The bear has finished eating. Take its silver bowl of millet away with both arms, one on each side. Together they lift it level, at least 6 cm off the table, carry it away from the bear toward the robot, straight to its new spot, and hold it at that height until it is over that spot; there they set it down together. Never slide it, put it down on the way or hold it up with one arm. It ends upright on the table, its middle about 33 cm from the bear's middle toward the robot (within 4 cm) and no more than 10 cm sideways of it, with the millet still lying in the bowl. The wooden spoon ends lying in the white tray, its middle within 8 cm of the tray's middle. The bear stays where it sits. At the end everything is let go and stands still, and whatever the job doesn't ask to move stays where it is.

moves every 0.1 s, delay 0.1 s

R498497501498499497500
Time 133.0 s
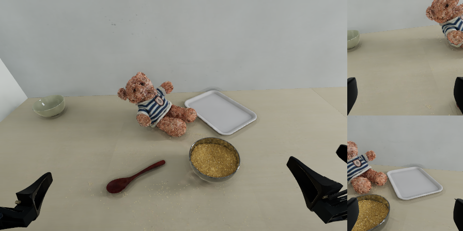C540 R560563297475512596597505524100 L425573294502531595599511494100

R495495501496497495500
R491490504493494490495
R486485506491492486495
R483484508490490484493
R481484510490488482495
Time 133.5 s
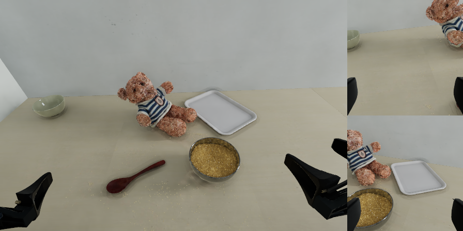C540 R557560298471523593595498530094 L425573294502531595599511494100

R479487512490487482494
R477489513490486482500
R476491515491485483494
R475492516491485483500
R473494517491483484494
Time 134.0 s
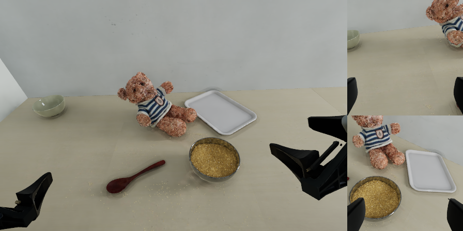C540 R548555302463544582586481548085 L425573294502531595599511494100

R470495517491482486500
R468498517492482486495
R468500518492482487500
R467503518492482488494
R466505517493480487500
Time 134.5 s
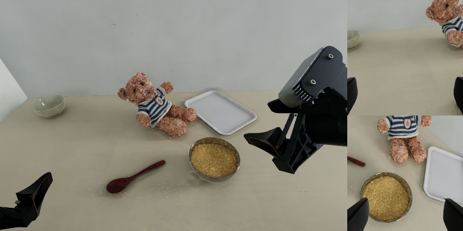C540 R536554309456561566566473570077 L425573294502531595599511494100

R464507516493480489494
R463509516493479490500
R462512515493479490495
R461513514493479491500
R461517513493478492495
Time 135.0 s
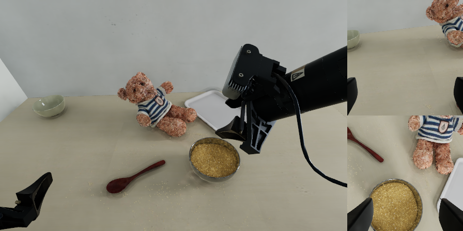C540 R522558316451575545539472588068 L425573294502531595599511494100

R461519512494478493500
R461522510494477494494
R461523509494478494500
R472516505496484496500
R473517503496484497500
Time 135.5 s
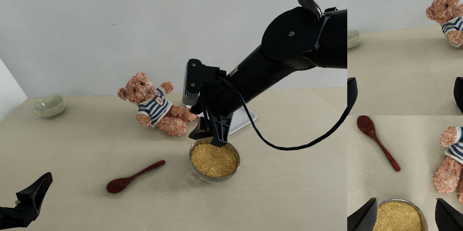C540 R507567322450583524509478597061 L425573294502531595599511494100

R470520503495483497500
R475517502496486498500
R473521501495485498493
R471524500495482499493
R475520499496485499500
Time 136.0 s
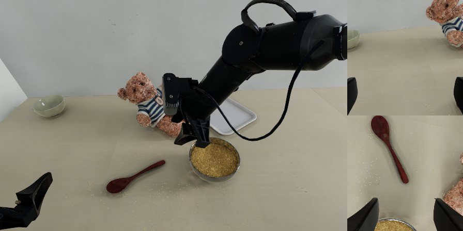C540 R497575323450586509488483598056 L425573294502531595599511494100

R474523497496484499500
R472526496495483500500
R476522496495485500500
R476525494495484500493
R474528493495482501493
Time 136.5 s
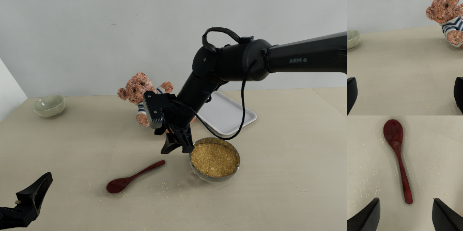C540 R488585324451587494468488594053 L425573294502531595599511494100

R477524493496484501500
R479524491496486501500
R482522491496488501500
R483520492496489502500
R485518492496490502500
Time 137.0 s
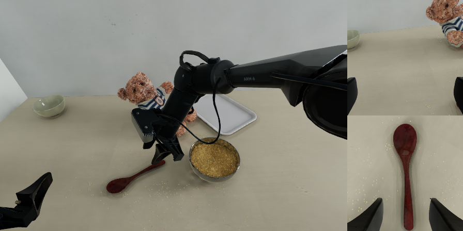C540 R480596322453586481450492586048 L425573294502531595599511494100

R488513493497493501500
R490510493498495501500
R491508493498497501500
R492508494
R492508495
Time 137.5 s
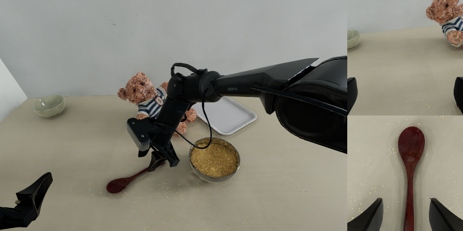C540 R476601320454585476444494583048 L425573294502531595599512494100

R492508496
R492508497
R493507498
R495505498
R496504498
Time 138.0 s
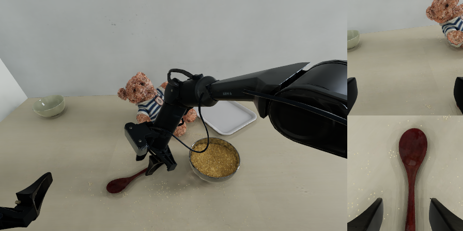C540 R475603319454585475444494582048 L425573294502531595599512494100

R496502499
R497502498
R497502498
R497502498
R497502499
R498502499
hold
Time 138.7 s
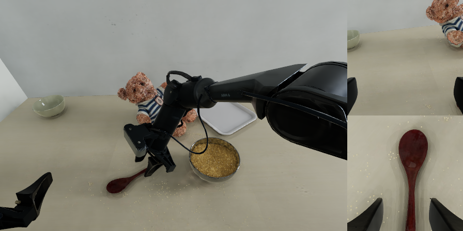C540 R474604318454585474444494582048 L425573294502531595599512494100

hold
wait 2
R495505501500500500490
R490510501500501500490
R487515500500501500490
R486517499500502500494
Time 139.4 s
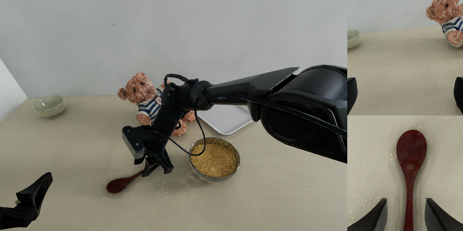C540 R472606319454585474443494582037 L425573294502531595599512494100

R488515498500502500495
R490512499
R494507499
R496504500
R498501501500501500469
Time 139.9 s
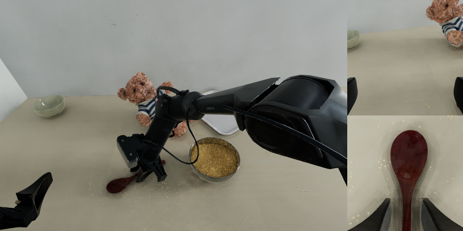C540 R468612317453585475444494583031 L425573294502531595599512494100

R499500501500501500469
R500500501500500500484
R500499501500500500491
R500499501500501500491
R500500500499501500491
R500491500
R500483500
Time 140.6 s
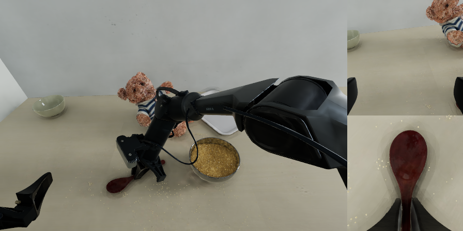C540 R468612318453585475445494583010 L425573294502531595599512494100

R501469500
R502457499
R503457499
R503463499
R504478498
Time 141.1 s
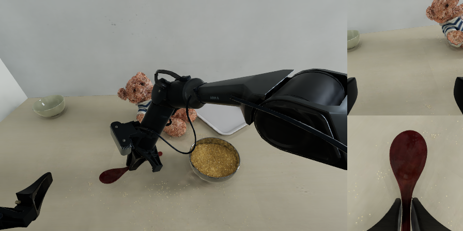C540 R466600318452584475446494584010 L425573294502531595599512494100

R505489498
R505496499
R504497499
R504497499
R503497500
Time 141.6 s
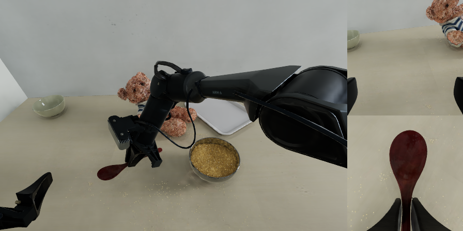C540 R467597318452584475445494584010 L425573294502531595599512494100

R502497500
hold
hold
hold
hold
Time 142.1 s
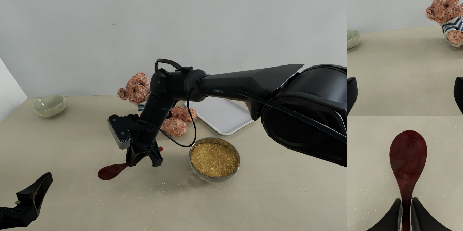C540 R467596318453585475445494583010 L425573294502531595599512494100

hold
R506497506500503500491
R512493513500506500491
R521489522500511500491
R529487528499515499491
R529490526499515499491
R529490527499516499491
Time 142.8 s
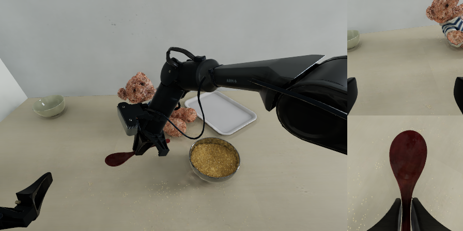C540 R473591324450584480454494589010 L425573294502531595599512494100

R529489528499516499491
R528489528499516500491
R529489529499516500491
R530489530499517500491
R529490528499516499491
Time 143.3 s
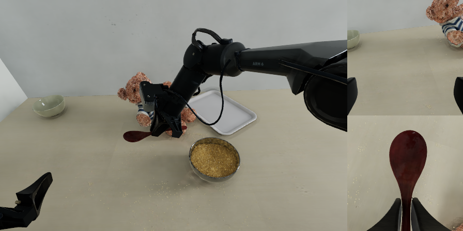C540 R484585335447584490474495596010 L425573294502531595599512494100

R530491529500517499491
R530491531500517500491
R528491530500516500491
R529494531500516500491
R530495533500517500491
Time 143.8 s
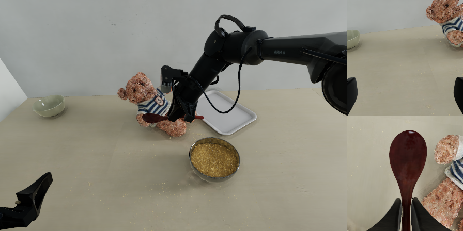C540 R496581346447585501496497600010 L425573294502531595599512494100

R528497530500516501491
R529501532501516501491
R530505534501517500491
R528506533501516500491
R529510534500517500491
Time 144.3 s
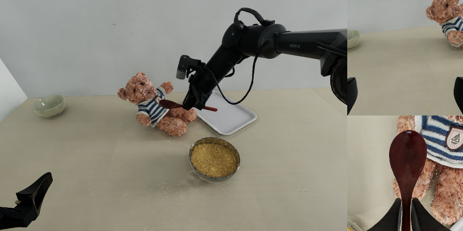C540 R507580358448585511517497598010 L425573294502531595599512494100

R531514534500517500491
R529515533500517500491
R530517533501517500491
R530519534501517500491
R529519533501516500491
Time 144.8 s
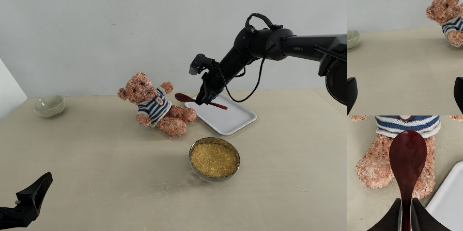C540 R518584369452585521538499592010 L425573294502531595599512494100

R530520534501517500491
R531521534501517500491
R531521533501517500491
R532522533501517499491
R532523533501517499491
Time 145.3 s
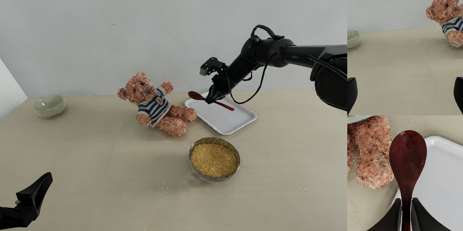C540 R529592380458586530557499582010 L425573294502531595599512494100

R530522532501516500491
R526524528501514500491
R522525523501511500491
R518524519502509499491
R513518514502506499491
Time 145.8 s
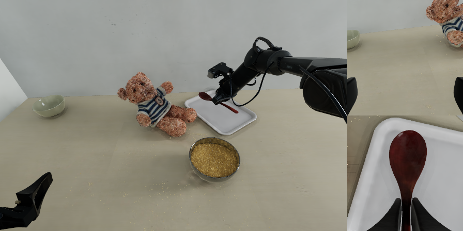C540 R538601390465586536571500570010 L425573294502531595599512494100

R509516510502504499491
R506514508502503500491
R505514506
R505515505
R504516503
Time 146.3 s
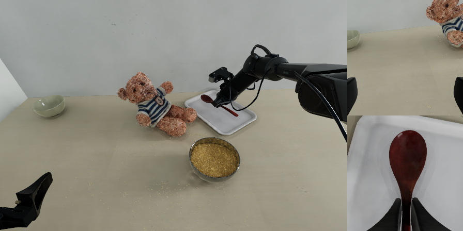C540 R540606392467586538574498568010 L425573294502531595599512494100

R504516502
R503516502
R503515502
R503512502
R503509502
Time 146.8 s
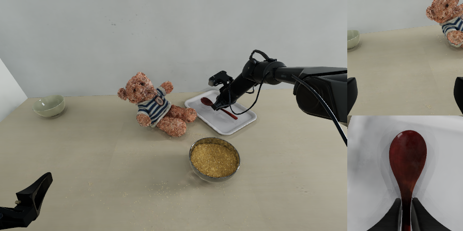C540 R540609392467586538574498568010 L425573294502531595599512494100

R503507502
R503507502
R503507502
R503507502
R503506502
R503504501
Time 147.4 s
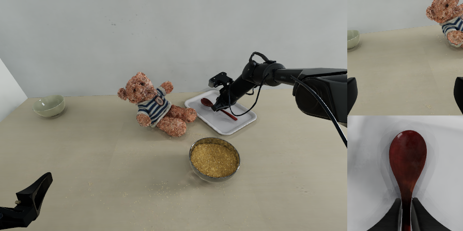C540 R541611393467586539574498567010 L425573294502531595599512494100

R502502501
R501500500
hold
hold
hold
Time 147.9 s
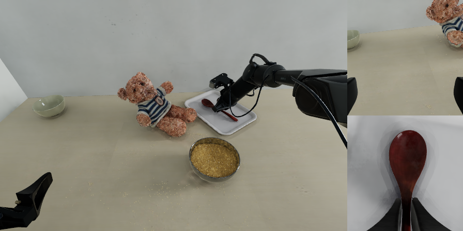C540 R541612393467586539575498567010 L425573294502531595599512494100

hold
R499499500500500500515
R499499500500500500515
R499499500500500500511
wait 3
R499492501501500500500 L503497501497501498500
R499485502503499500500 L507493503495502496500
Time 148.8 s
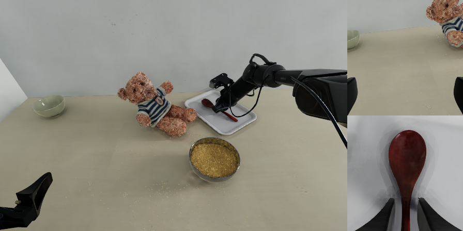C540 R541612393467586539575498567023 L425573294502531595599512494100

R499471504505499501500 L513486505491504493492
R498460505507500501500 L519480507488506490492
R499468504506500501500 L516484506490505492495
R500467496504501502500 L518486508489504491493
R500466487501503503500 L520487511486504490494
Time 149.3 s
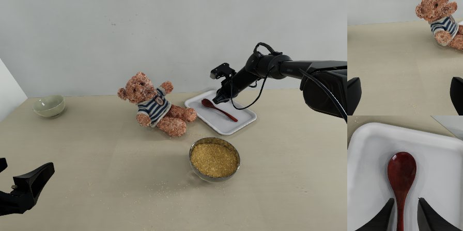C540 R541601394466583545575494566023 L430567296510541591599503488090

R501471487500503503500 L519487510488504491500
R502477478497506504500 L522487512488504492493
R503484467493507505500 L525489514486504491493
R503491467491507505500 L523491513487503492500
R503492466491508505500 L526492514486503492493
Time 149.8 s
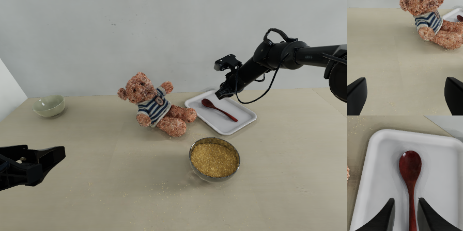C540 R541591386466582545579499562023 L438562301520555581598489483080

R504491462489508505500 L530494516484503492493
R504493465490507505500 L528494515486503493500
R504493463490507505500 L531497516486503494493
R504493460489508505500 L535499517484503494494
R503495465490508504500 L532500515486503494500
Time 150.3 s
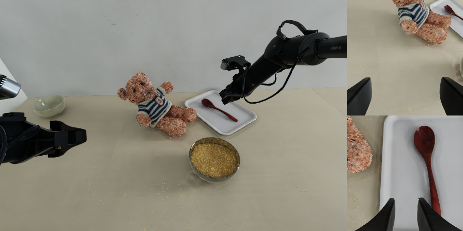C540 R543587370465586537585512552023 L450560308530568567595477482067

R503495465490508504500 L534503514486503495493
R503496463490508504500 L538506514485503495493
R504496463490507504500 L538507514485503496500
R504497463490507504505 L539510513485502496493
R504498463489507504505 L540512511485502496493
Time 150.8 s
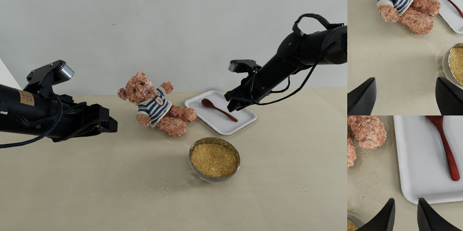C540 R544585356464588530589522540025 L464563315536578551593468484058

R504498463489507505500 L541513510485502497500
R503499462489507505500 L541516508485502497494
R503499461489507505500 L542518507485502498494
R502500462490507505500 L541519505485502498500
R502500462489508505507 L540521503486502499494
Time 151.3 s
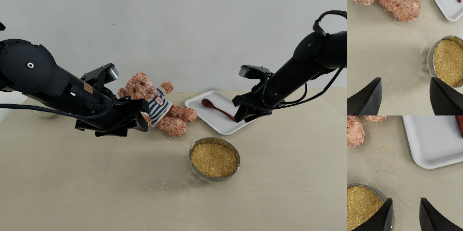C540 R546584343462590523591531528027 L479569319539585535592463487049

R502500462489508505507 L540522501486502499494
R502500462489507505500 L539523499487501499500
R501501465490506505500 L536522498488501499495
R500503470491505504500 L531520497489501500495
R499503475492505503500 L526517497491501500500
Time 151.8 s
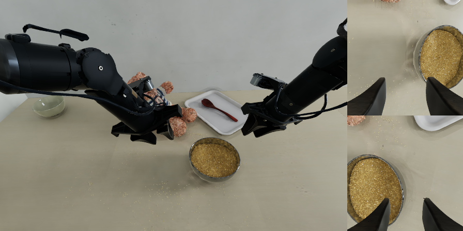C540 R547584329460590516591538514034 L493578320540590520592461492040

R499503479494504503500 L521514497492501500500
R500502483495503503500 L518512497494501499500
R500501488496502502500 L512507497496500499500
R498503493497501502500 L510507497497500500500
R497505495 L509506499
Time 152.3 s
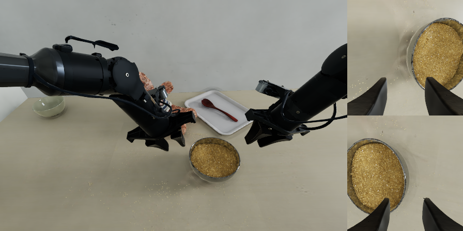C540 R547585323458590513591541508034 L499584320540591512592461494038

R496506496 L510507500
R496507497 L509507500
R496507498 L509507501
R496508499 L510506502
R496507499 L508504501
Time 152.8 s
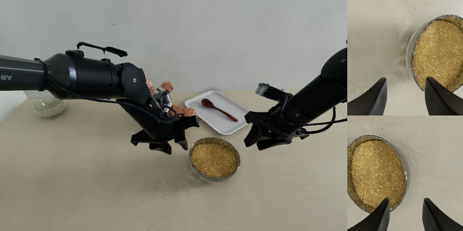C540 R547586322457589513590542506034 L501587320539591511592461495038

R497506499 L507502501
R498505499 L506500501
R498504499 L506500500
R498504498 L506499500
R498504498 L505499500
